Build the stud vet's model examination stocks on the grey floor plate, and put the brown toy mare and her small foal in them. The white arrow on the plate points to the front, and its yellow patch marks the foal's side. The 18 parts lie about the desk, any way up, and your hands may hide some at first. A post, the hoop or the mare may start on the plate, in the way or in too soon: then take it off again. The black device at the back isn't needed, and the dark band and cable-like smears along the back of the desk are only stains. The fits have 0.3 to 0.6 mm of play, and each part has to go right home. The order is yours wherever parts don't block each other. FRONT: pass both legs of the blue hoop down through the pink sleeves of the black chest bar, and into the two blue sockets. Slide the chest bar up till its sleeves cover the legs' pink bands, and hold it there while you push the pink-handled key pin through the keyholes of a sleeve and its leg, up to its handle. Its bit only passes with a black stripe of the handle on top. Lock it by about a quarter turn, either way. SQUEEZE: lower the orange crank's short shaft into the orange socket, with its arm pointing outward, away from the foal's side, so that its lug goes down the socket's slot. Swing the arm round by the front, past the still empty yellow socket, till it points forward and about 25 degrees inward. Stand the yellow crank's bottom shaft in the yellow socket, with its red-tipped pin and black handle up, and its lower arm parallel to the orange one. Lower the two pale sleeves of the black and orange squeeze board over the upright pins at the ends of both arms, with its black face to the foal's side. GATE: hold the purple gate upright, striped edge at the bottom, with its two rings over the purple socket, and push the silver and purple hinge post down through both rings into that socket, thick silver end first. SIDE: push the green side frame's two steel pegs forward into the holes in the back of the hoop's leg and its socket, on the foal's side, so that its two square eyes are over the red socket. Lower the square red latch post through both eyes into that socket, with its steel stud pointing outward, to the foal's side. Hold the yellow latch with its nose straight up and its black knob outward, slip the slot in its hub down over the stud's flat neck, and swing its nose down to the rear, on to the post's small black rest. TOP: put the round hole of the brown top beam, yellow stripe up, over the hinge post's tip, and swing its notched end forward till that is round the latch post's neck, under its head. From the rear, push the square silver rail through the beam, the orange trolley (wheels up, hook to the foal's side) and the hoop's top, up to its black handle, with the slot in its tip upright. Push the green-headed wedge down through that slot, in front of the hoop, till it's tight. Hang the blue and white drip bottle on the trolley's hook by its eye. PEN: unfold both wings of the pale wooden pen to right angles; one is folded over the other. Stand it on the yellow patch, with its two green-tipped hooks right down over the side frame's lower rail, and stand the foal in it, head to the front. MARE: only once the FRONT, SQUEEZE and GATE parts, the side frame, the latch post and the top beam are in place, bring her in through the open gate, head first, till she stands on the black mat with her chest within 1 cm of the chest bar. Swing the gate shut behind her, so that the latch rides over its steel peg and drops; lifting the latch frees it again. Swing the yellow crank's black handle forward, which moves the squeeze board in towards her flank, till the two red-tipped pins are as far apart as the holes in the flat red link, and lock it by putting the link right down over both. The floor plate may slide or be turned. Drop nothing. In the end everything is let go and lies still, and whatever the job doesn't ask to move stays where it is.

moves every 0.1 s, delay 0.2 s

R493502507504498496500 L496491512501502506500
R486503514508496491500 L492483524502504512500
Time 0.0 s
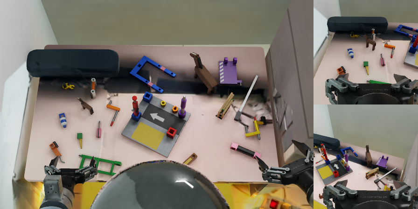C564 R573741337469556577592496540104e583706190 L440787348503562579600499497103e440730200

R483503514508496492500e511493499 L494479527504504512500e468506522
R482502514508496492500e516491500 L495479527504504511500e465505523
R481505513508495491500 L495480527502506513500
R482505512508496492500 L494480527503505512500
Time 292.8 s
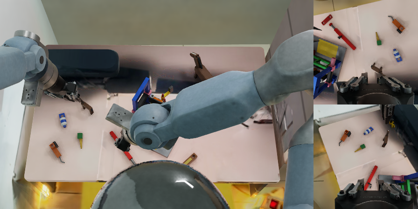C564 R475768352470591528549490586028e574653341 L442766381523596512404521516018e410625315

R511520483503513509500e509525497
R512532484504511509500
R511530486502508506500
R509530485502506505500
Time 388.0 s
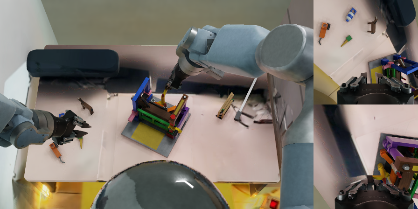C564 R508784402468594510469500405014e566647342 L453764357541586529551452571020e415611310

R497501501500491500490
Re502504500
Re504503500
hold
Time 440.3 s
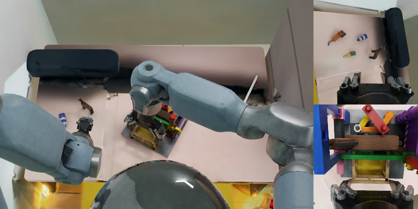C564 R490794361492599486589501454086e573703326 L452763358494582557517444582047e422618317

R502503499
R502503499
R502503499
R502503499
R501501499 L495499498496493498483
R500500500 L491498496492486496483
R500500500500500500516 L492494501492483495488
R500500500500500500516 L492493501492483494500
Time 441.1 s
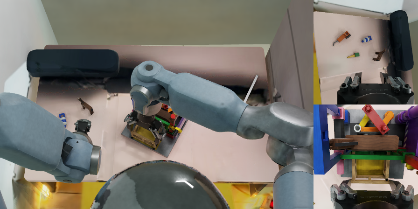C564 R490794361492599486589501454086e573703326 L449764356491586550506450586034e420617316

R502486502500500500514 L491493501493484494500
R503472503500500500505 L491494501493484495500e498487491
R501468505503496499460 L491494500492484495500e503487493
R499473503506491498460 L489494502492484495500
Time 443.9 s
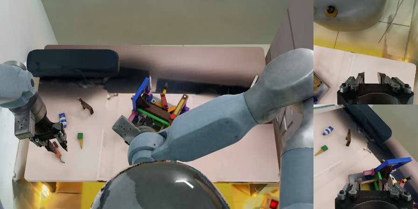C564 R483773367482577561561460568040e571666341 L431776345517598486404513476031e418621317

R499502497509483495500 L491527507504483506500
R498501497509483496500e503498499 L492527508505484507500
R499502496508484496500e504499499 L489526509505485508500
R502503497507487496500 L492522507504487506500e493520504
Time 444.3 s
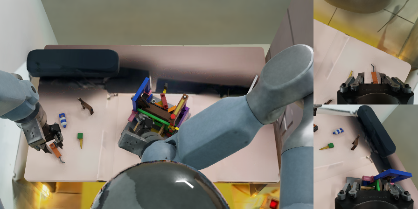C564 R481772367468568566538445575040e571663341 L424788350505600498413503451031e416628319

R501503497506490497500 L494517506502491505500e490517501
R499501498507489497500 L499509502501495502500
R497501498508485496500 L502503501
R499501498509484495500e501494500 L501501498
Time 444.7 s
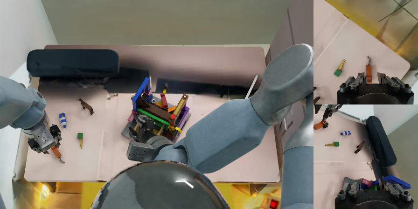C564 R481772367458562567522436573040e572661341 L421793353499600501419500442031e415632320

R500501500510484495500e502496500 L502501497
R501502499509484495500 L502501498
R501502500509484495500 L502500499
R498501501510484496500 Le493502497
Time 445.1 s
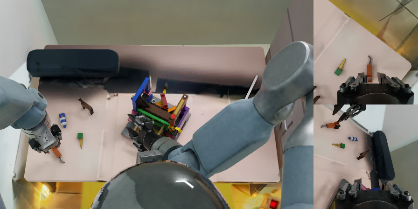C564 R480771367447556564504426567040e571659341 L421793352499600501419500441031e414633320

R499501500510484496500e500495500 Le492502497
R500501500510484495500e502495500
R502500502509484495500
R500500502509484495500
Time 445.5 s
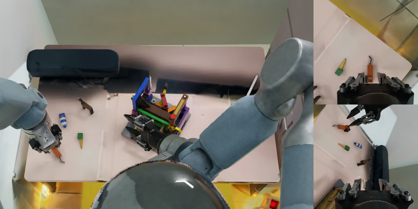C564 R478771367435549558485417554040e569655342 L422793352499600501419500441031e413633319

R499499502510484495500
R499499500510484496500e501496500
R499499501510484496500e505497499
R501500503510485496500
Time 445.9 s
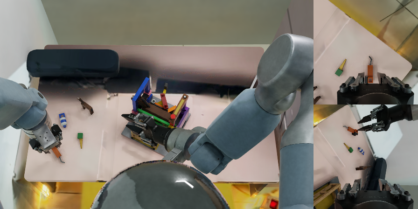C564 R476769366424545547469412535040e567652342 L422793352499600501419500441031e413633319

R500499502510484496500
R499499502510483495500
R499499502510484495500e501495500
R498498502510484496500e506498499
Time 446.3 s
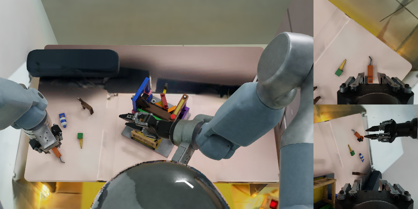C564 R475769367417543534458410513040e566650342 L422793352499600501419500441031e413633319

R499498503509485497500
R500499502506491498500
R501500502502498499500
R501502498
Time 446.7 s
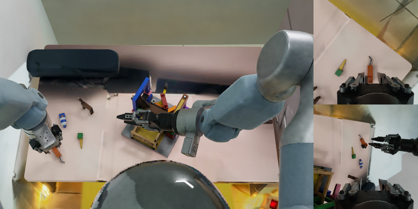C564 R474767368413543523454411493040e565648342 L422793352499600501419500441031e413633319

R500502497
R500502497
R500502497
R500502497
R500502497
R501501498
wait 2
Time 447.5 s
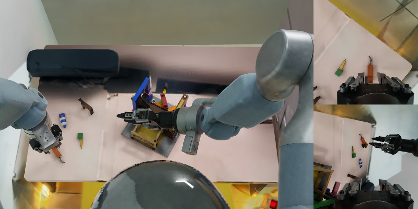C564 R474768367413543523454411493040e565648342 L422793352499600501419500441031e413634319

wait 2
L500509500
L500517500
L500516501
L501512503
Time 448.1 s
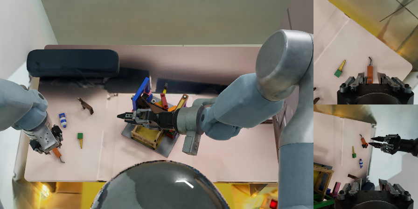C564 R475768367413544523454411493040e565648342 L421797351499600500419500441031e413636320

L501510504
L500509503
L500507503
L501507503e496509500
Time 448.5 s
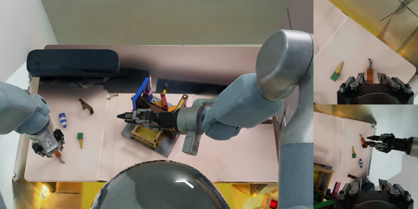C564 R475768367413544523454411493040e565648342 L421801351499600500419500441031e413641321

L501507503e495509500
L500506502
L499504502
L499503502
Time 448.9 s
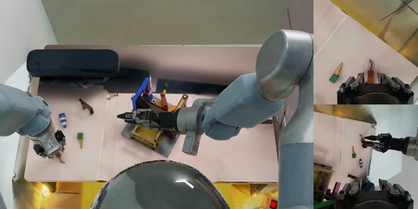C564 R475768367413544523454411493040e565648342 L422804352499600501419500441031e412643321

L500501503500500500469
L500500503500500500469
L500500503500500500480
L501500502500500500486
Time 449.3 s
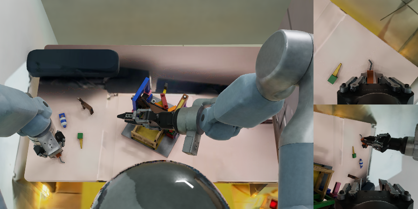C564 R475768367413544523454411493040e565648342 L421804352499600500419500441014e412644321

L501499502500500500486
L501500501500500499486
hold
hold
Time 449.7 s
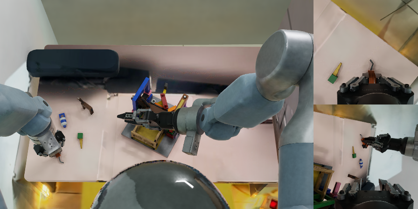C564 R475768367413544523454411493040e565648342 L422804352500600500419500441014e412644321

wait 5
L500485501
R500500500 L500471501
R500500500 L509469503501507498490
Re514504498 L519476503501513495490
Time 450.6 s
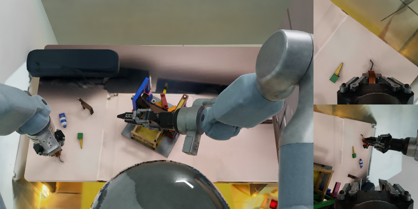C564 R475768367413544523454411493040e566648342 L422799353500600500419501442014e412641320

Re516505497 L525483502501516493490
R499500501 L525485504502517493490
R498500500 L527486504502517493490
L528485505502517493490
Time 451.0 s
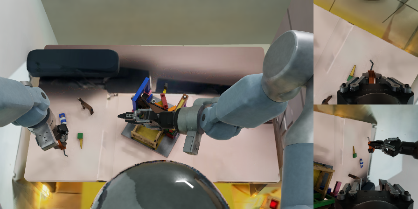C564 R475768367413544523454412493040e569649342 L430792354509600502408509461014e412634319

Re510504498 L528485506502517493490
Re512504498 L527486506502517493490
L527486507502517493490
L527485508502517493490
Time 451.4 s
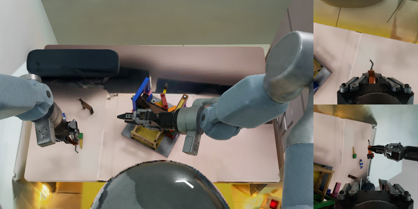C564 R475768367413544523454412493040e570649342 L442786356520598501403520486014e413631319

L528485508502517492490e501499500
L527485508502517492490e502500501
L524487508502516493490
Re508503498 L520490506502513495490
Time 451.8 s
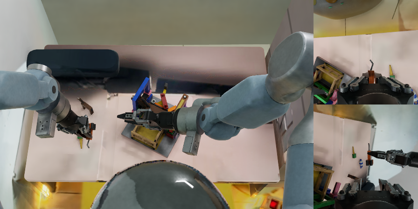C564 R475768367413544523454411493040e572650341 L454780359532595496406532515014e414631319

Re509503498 L517492505502510496490
L510495503501506498490
L508496503501505498490
L509496502501506498490
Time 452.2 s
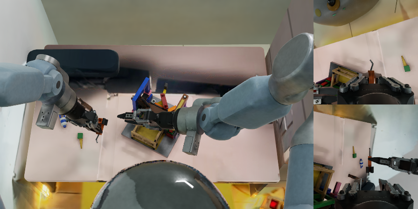C564 R475768367413544523454411493040e574651341 L459778361536593494410536526014e415631320

L510496503500505498490
L509496502500504498490
L506496503501504498490
L506497502501504498490
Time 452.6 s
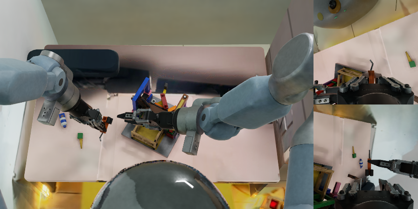C564 R475768367413544523454411493040e574651341 L462776362538592492414539533014e416631320

L507497503501504499490
Re506502498 L507497502501503499490e508498503
Re506502498 L505498501
hold
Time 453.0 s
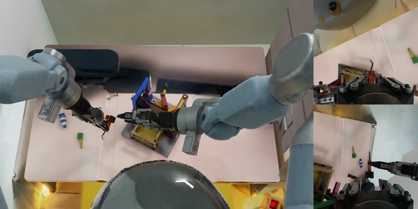C564 R475768367413544523454412493040e574651341 L465775362540591491417540538014e417631321

hold
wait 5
R493504502
R488507504
R488507503
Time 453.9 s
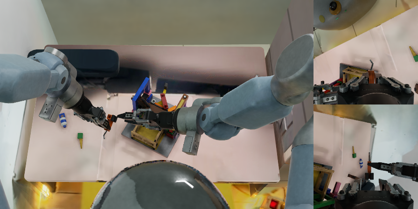C564 R474768368413544523454412493040e574652341 L465775362540591491417540538014e418631321

R491505503
R491505503
R491503503e500509500
R495502501e504508499
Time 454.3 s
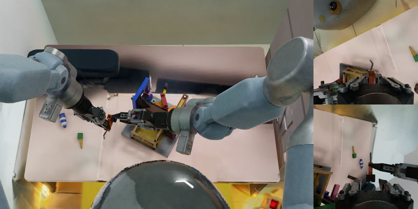C564 R470771369413544523454411493040e572655341 L465775362540591491417540538014e418631321

R497501502
R496502502
R494503502
R493503501
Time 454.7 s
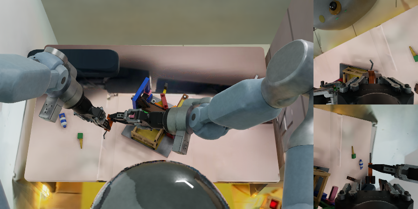C564 R468772369413544523454412493040e572657341 L465775362540591491417540538014e418631321

R495502501
R498501501e504505499
Re505504499
R500500501501501501460
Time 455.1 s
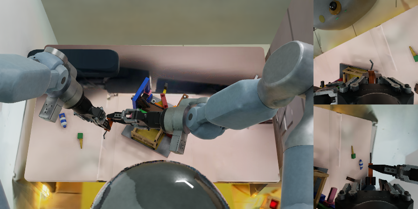C564 R466772369413544522454412493040e571658341 L465775362540591491417540538014e418631321

R500500500501501500460
R500500500500500500472
R501500500500500500477
R501500500500500500477
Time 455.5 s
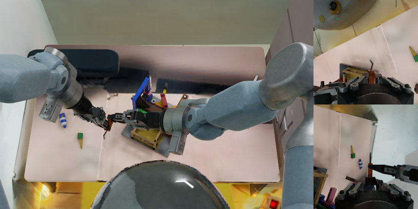C564 R466772370413543523454411493023e572659341 L465775362540591491417540538014e418631321

R501500500500500500477
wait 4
L500499501500500500514
L500499501500500500512
L500500501500500500510
hold
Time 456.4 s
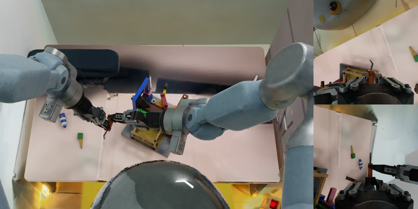C564 R466772370413543523454411493023e572659341 L465775362540591491417540538023e418631321

hold
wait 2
L495487500502500498500
L489474503504498497500
L486480508506505498500
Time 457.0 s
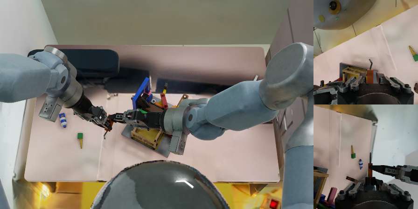C564 R466772370413543523454411493023e573659341 L465773362541591492417540539025e417630320

L489494509506513500500
R503506495495503495490 L492503511505516500500
R507513490489507489490 L492507513505517501500
R507513486487507488490e503486500 L491509513505517501500
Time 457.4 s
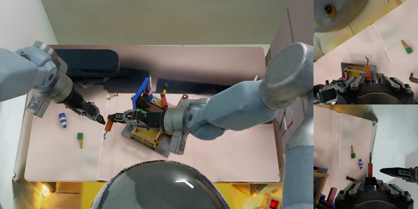C564 R467774370415546524451413496023e573658341 L460768366541591493425538554025e416627319

R506512484487506488490e502488499 L492509513505518501500
R507512487488507488490 L491509513506518501500
R506511488488507489490 L492508513506517501500e502515505
R505512486488507489490 L491508513505517501500e500516504
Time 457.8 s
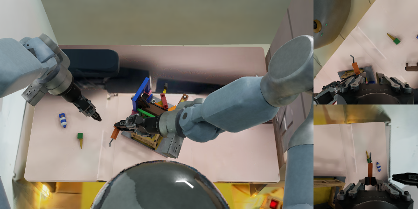C564 R473782364431569522434427520023e572653341 L456772371536593489444531577025e420633322

R505512487488507488490 L495508514505517500500
R505512487488507488490 L495508514505517500500
R505511489488507488490e495502501 L494508512505518500500
R506512489488507488490e496506501 L491509513505518501500
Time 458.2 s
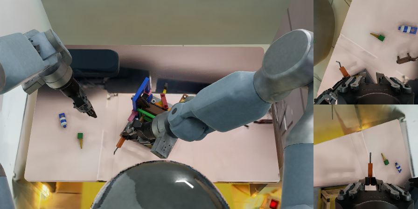C564 R476787359445582516426443537023e569650342 L455775375533593487463526589025e421637324

R505512490488508489490 L491509513505517501500e500516503
R506514489488507488490 L492508513505517501500e498516502
R506514490488507488490 L495507513505517500500
R506514491489508488490e490517502 L495507513505518500500
